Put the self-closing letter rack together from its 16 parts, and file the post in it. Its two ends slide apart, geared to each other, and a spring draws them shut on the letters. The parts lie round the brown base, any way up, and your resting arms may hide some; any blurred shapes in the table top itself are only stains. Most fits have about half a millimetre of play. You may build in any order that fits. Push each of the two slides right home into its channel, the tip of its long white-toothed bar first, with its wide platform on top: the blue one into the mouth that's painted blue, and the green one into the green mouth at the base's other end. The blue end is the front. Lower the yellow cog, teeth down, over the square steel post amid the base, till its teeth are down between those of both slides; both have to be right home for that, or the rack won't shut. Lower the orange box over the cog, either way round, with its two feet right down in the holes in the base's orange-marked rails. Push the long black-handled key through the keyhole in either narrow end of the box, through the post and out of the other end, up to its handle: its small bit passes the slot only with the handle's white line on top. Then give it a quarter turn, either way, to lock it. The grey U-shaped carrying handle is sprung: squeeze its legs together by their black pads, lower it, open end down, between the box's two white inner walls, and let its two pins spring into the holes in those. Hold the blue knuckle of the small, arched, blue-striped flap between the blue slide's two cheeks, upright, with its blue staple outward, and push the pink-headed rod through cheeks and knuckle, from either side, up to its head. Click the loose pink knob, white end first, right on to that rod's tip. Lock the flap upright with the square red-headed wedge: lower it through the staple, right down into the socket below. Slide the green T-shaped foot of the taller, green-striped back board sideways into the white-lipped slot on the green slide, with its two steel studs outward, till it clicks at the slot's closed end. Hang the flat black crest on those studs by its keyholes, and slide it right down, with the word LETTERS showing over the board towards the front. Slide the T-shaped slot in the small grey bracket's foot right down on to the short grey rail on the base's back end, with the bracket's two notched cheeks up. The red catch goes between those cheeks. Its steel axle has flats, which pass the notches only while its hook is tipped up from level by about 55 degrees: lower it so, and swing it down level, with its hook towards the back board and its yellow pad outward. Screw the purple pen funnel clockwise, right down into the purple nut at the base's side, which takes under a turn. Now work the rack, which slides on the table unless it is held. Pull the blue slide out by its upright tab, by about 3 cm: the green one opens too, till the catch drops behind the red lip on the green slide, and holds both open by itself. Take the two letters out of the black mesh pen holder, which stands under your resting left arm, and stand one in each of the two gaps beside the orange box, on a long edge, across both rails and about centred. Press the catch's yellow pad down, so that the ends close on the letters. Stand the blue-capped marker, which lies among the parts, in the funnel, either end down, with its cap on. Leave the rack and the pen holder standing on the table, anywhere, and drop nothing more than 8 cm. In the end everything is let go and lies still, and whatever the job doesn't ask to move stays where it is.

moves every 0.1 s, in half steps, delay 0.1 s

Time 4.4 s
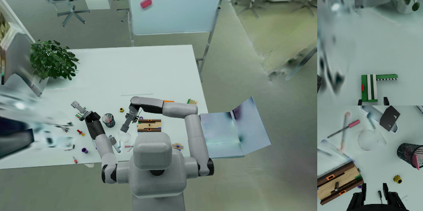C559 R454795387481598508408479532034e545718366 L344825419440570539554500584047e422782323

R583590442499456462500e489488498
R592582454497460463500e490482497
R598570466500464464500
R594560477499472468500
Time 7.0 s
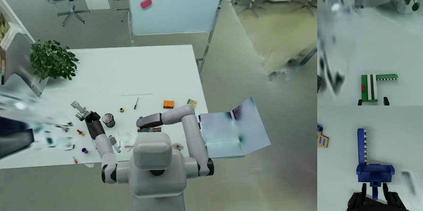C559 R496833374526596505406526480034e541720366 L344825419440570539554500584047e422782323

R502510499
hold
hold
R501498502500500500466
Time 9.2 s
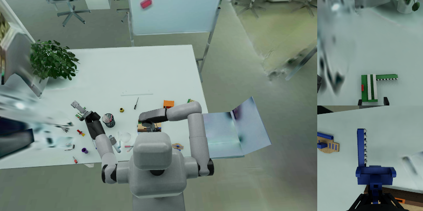C559 R500820375523597501403523504010e551712366 L344825419440570539554500584047e422782323

R560472536508552505491
R563482533506554506491
R563486533505554509491e563474486
R565494534505554509491e560480485
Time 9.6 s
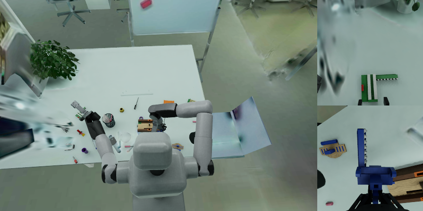C559 R512815382516599497413516546010e565707364 L344825419440570539554500584047e422782323

R567496539508554505491
R565506534506554506491
R563510533505554507491
R560518529505554507491
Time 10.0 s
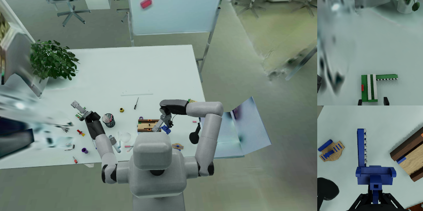C559 R523815389511599497433510574010e576706362 L344825419440570539554500584047e422782323

R557522533505552507491
R550526527505548507491
R543528525504544505491e548544485
R532530518502538506491e538546488
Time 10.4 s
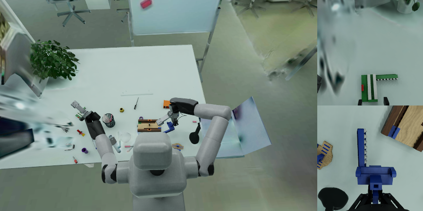C559 R535819397505600498467503594010e587711358 L344825419440570539554500584047e422782323

R524534515503536508491
R519534512504532505491
R514534510501528504491
R504532505501520502491
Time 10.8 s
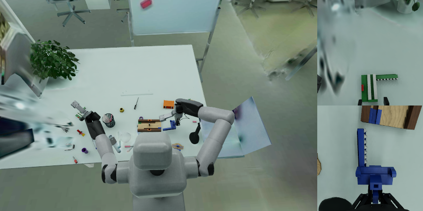C559 R539826399501600500490500600010e592718357 L344825419440570539554500584047e422782323

R501528504501516502491
R496522499501512502491
R496518499501508502491
R497510499
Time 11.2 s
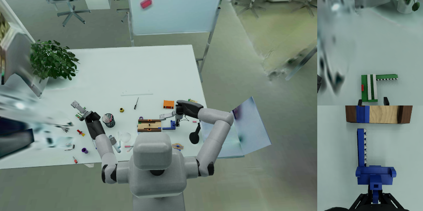C559 R539830400500600500499500600010e593722357 L344825419440570539554500584047e422782323

hold
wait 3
R496498501
R492498501502502499491
R489498500
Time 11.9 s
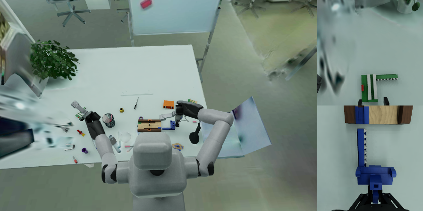C559 R539831400500600501501499600010e592723357 L344825419440570539554500584047e422782323

R486500497
R486502497
R487500498
R485500499
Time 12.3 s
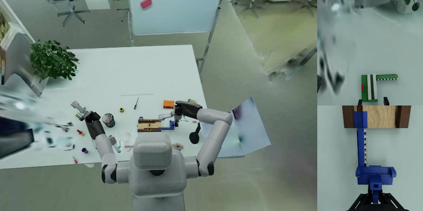C559 R536831400500600501501499600010e591724358 L344825419440570539554500584047e422782323

R483500500
R487500500
R494500500
hold
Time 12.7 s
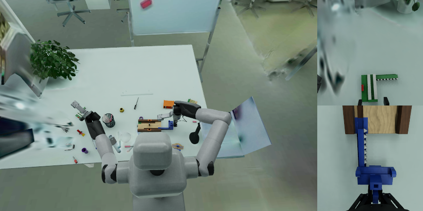C559 R534831400500600501501499600010e590724358 L344825419440570539554500584047e422782323

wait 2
R492500501
R485500501
R484500502
R484500502500498500491
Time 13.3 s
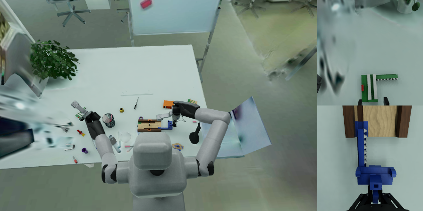C559 R533831400500600501501499600010e589724359 L344825419440570539554500584047e422782323

R490500502
R489500500
R487500498
R483500500
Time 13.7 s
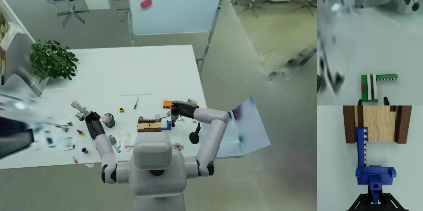C559 R530831400500600501500499600010e587725360 L344825419440570539554500584047e422782323

R483500500
R485500499
R485500499
R483500500
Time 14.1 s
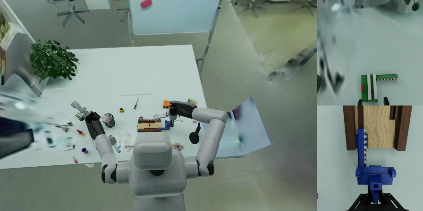C559 R527831400500600501500499600010e586725361 L344825419440570539554500584047e422782323

R487500500
R489500500
R487500500
R483500500
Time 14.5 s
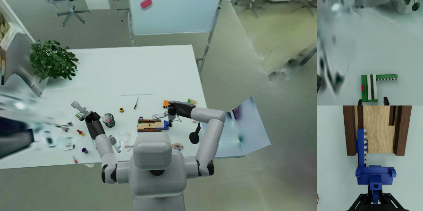C559 R525831400500600501500499600010e584725362 L344825419440570539554500584047e422782323

R483500500
R485500499
R485500499
R483500500
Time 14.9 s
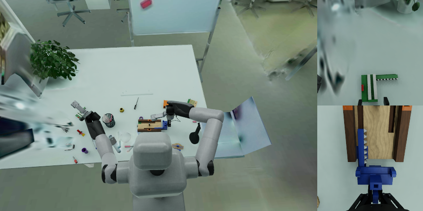C559 R522831400500600501500499600010e582726362 L344825419440570539554500584047e422782323

R487500500
R489500500
R487500500e483492506
R483500500e481492507
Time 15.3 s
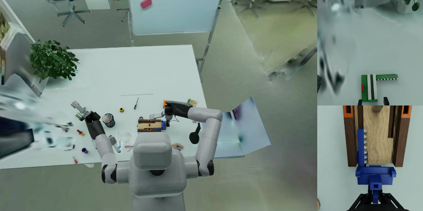C559 R519831400500600501500499600010e580726363 L344825419440570539554500584047e422782323

R485500501
R487500500
R485500501
R483500500
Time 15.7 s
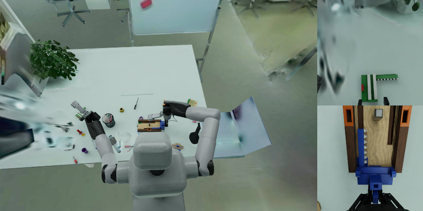C559 R516831400500600501500499600010e577726364 L344825419440570539554500584047e422782323

R489500500
R489500500
R487500500
R483500500
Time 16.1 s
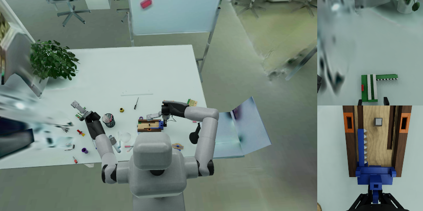C559 R514831400500600501500499600010e575726365 L344825419440570539554500584047e422782323

R485500499e481492505
R483500500e481492505
R487500500
R487500500
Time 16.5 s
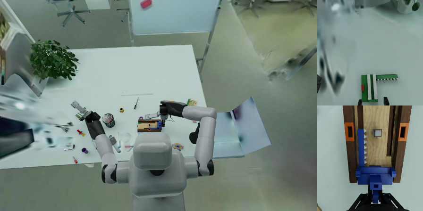C559 R511831400500600501500499600010e572725366 L344825419440570539554500584047e422782323

R489500500
R487500500
R487500500
R485500499
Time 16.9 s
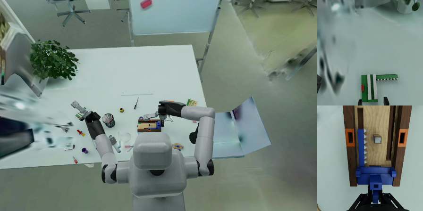C559 R509831400500600501500499600010e570726366 L344825419440570539554500584047e422782323

R485500499e480492503
R483500500e478490504
R485500501
R485500501
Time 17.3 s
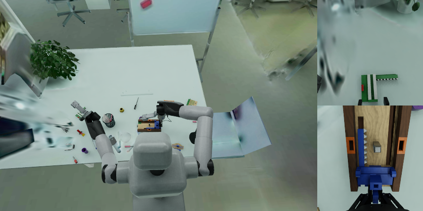C559 R505831400500600501500499600010e567725367 L344825419440570539554500584047e422782323

R492500501
R491500499
R487500500
R487500500
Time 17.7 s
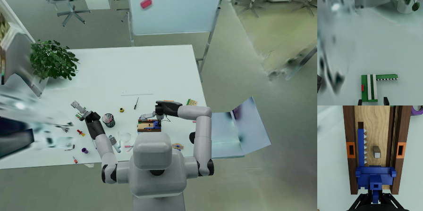C559 R503831400500600501500499600010e565725367 L344825419440570539554500584047e422782323

R487500500
R487500498e480492503
R487500500e480490503
R494500502
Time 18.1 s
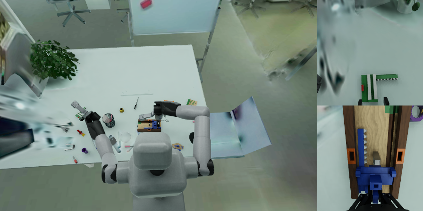C559 R501831400500600501500499600010e563725367 L344825419440570539554500584047e422782323

R496500499
hold
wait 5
R497500499500498500523
R497500499500498500523
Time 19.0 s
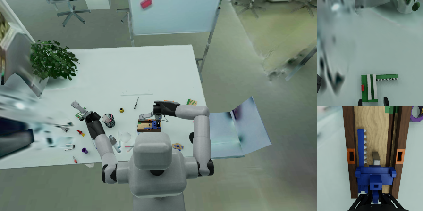C559 R501831400500600501500499600013e562724367 L344825419440570539554500584047e422782323

R498500501502500499518
hold
R499500496
R499500496
